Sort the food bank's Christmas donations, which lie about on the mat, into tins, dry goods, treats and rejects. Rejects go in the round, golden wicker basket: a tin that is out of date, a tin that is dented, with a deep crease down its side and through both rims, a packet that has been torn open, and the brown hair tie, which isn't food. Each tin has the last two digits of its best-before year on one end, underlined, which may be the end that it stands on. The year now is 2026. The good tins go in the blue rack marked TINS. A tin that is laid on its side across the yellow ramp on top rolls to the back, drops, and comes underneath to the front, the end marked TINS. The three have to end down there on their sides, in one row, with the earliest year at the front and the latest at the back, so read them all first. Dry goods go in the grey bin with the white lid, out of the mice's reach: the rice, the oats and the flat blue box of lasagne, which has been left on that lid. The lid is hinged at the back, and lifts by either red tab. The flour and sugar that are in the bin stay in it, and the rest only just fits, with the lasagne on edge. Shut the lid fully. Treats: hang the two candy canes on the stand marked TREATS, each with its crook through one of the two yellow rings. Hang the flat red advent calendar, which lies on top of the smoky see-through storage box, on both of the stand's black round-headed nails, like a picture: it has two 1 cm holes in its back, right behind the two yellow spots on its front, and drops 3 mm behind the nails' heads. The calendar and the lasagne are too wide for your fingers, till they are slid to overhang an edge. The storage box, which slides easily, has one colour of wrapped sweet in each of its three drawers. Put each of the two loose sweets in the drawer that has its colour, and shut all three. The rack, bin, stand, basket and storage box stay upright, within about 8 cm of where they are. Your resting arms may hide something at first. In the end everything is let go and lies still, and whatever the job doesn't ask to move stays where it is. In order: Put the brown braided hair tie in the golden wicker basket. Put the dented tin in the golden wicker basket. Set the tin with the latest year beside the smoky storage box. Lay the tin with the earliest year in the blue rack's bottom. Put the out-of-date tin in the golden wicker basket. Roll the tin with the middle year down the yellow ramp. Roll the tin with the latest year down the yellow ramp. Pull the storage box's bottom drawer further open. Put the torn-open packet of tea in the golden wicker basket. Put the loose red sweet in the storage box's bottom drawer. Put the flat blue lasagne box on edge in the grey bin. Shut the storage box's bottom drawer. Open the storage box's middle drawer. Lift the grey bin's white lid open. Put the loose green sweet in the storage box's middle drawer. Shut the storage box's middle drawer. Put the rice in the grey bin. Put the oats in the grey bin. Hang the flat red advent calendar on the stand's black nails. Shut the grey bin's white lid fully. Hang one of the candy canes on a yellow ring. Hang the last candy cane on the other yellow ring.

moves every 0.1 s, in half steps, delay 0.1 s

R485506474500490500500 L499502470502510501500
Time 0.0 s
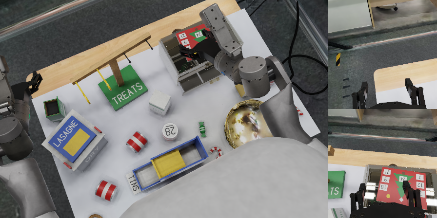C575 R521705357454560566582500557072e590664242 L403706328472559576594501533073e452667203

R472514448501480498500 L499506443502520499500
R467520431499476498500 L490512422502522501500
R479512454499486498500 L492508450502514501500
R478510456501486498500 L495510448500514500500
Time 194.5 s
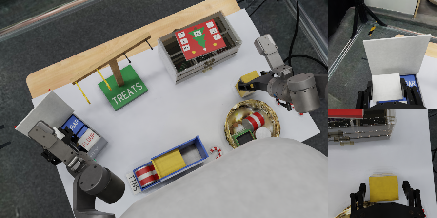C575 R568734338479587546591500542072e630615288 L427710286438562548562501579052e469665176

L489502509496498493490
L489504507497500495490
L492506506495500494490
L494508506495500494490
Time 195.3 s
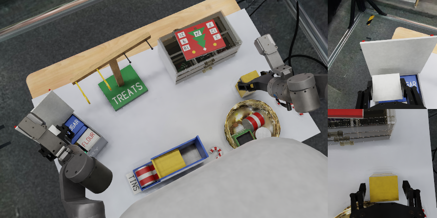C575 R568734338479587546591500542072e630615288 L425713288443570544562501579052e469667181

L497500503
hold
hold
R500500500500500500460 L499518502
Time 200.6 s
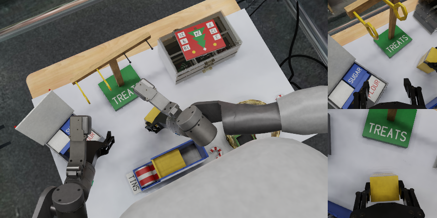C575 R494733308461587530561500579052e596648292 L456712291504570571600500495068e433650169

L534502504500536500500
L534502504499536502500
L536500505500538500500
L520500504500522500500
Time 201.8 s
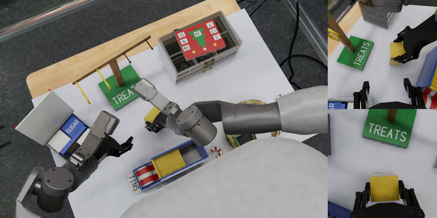C575 R494733308461587530561500579052e596648292 L472713292539570560584500445068e420644180

L514500502500514500500
L510500503500510500500
L504500501
hold
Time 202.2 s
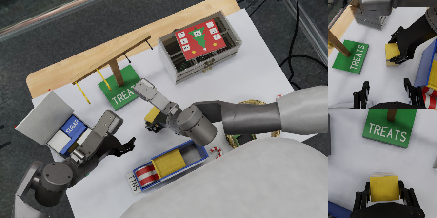C575 R494733308461587530561500579052e596648292 L474712292543570556579500439068e419644182

hold
hold
R500500500500500500517
R500500500500500500517
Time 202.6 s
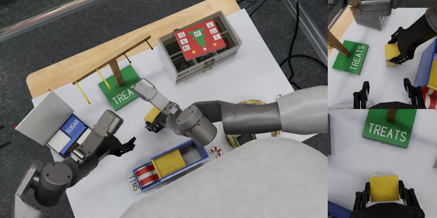C575 R494733308461587530561500579052e596648292 L474712292544570556579500439068e419644182

R500500500500500500516
hold
hold
hold
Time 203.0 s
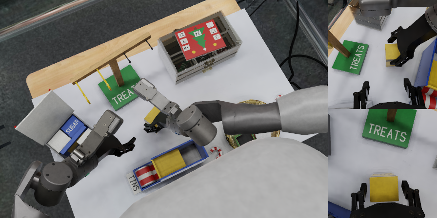C575 R494733308461587530561500579068e596648292 L474713292544570556579500439068e419644182

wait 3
R504472495
R509442492
R504446493
R509448511501502502500
R520444523500504500500
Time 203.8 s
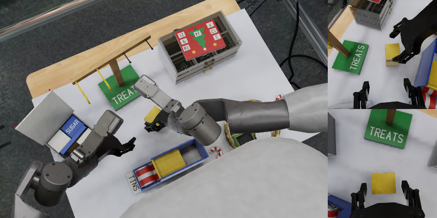C575 R495725308461587531562500579068e599646293 L474713292544570556579500439068e419644183

R516454524
R516474538502506501500 L524510516
R525488554500510500500e519490500 L549518532
R531490570500514500500e521488500 L564518543
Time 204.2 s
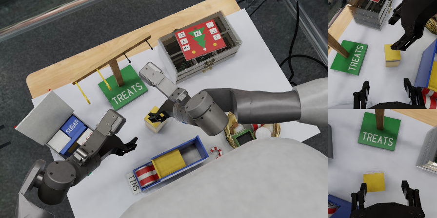C575 R499717314462587532565500576068e603643294 L476714293543571556579500439068e420646184

R522496544500510500500 L539510531
R523496542500508500500 L539512529
R525494554498510499500 L545518537
R534490575501512498500 L562518542
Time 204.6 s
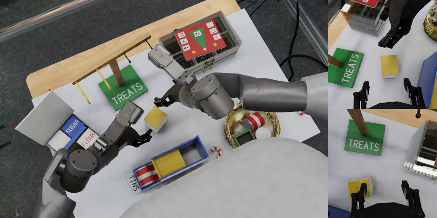C575 R504716324464587534570501571068e606640294 L486718300544571556579500439068e426653191

R521492548502508501500 L539510531
R521494546502508501500 L515502513
R525494554500510500500 L498500506
R532490573501514498500 L497498503
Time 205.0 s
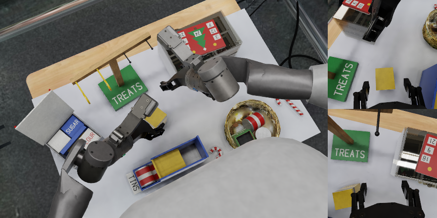C575 R508715335466587537575500567068e607638296 L493720304544570556579500438068e431657196

R521492548500508500500 L499498504
R520492546500508500500 L499498504
R527494556500510500500e502498501 L499498504
R532490573500512500500e501498502 L499498504
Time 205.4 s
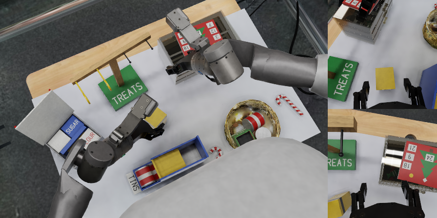C575 R513713346469587539579500561068e608636297 L492720304544570556579500438068e431657196

R524496545500508500500 L499498504
R523496542500508500500 L499498504
R525492554500510500500 L499498504
R531490568501514498500
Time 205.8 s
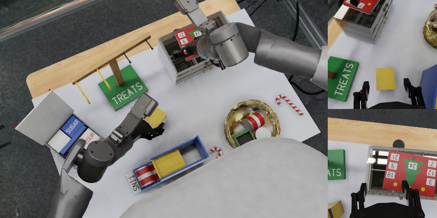C575 R518712356471587541583501556068e608635297 L492720304544570556579500439068e431657196

R520492546500510500500
R514494536500506500500
R512496531498504499500
R513494533500506500500
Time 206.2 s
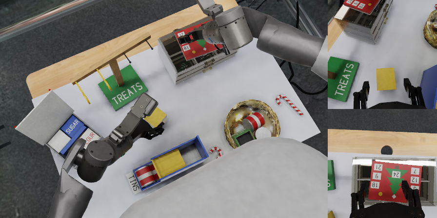C575 R522711366475587543586500551068e607634299 L492720304544570556579500439068e431657196

R509494526
R506498521499504502500
R507498519
R504498514500502500500
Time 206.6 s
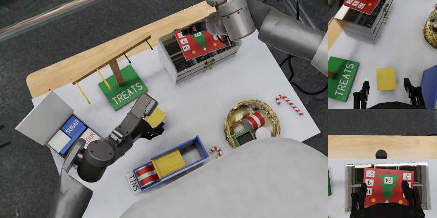C575 R525710371476586544588500548068e607633300 L492720304544570556579500439068e431657196

R503496511500502500500
R505498512
R504498514498502499500
R503498509
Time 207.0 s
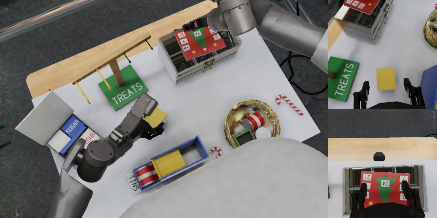C575 R526710374477587544589500547068e606633300 L492720304544570556579500439068e431657196

R499498504
hold
hold
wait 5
R488520519500502500488 L506520506
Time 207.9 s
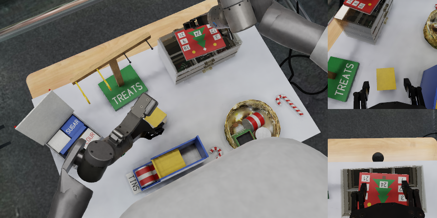C575 R526709375477587544589500546068e605633301 L492720304544570556579500439068e431657197

R478538539500502500488 L510540514498502499500
R471548548500500500492 L516554515
R484530533 L510534509
R492534519 L511532505
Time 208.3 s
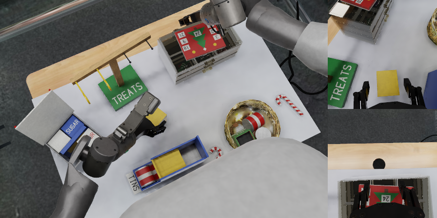C575 R522716381477587544589501546057e597636303 L494727307544571556579500438068e434659200

R495546517 L511538512
R500548500 L510530507
R507534490 L504510501
R513520477
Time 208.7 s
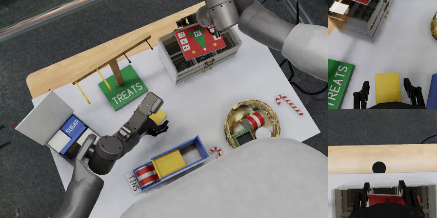C575 R521723383477587544589501546057e593637304 L495732309544571555579500438068e436660202

R518510470
R518502468
R520502468
R518504470e528508477
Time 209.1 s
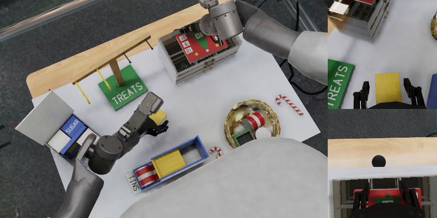C575 R523725378477587544589500546057e597638301 L495732309544571555579499438068e436660202

R516504474e523510480
R513504477
R510502486
R508502488
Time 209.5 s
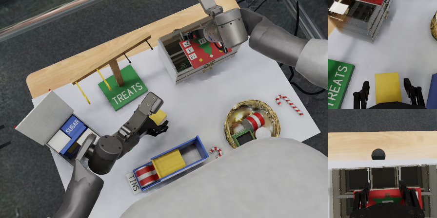C575 R525725374477587544589500546057e601639299 L495732309544571555578499438068e436660202

R508500486
R511502485
R510502486
R508502488
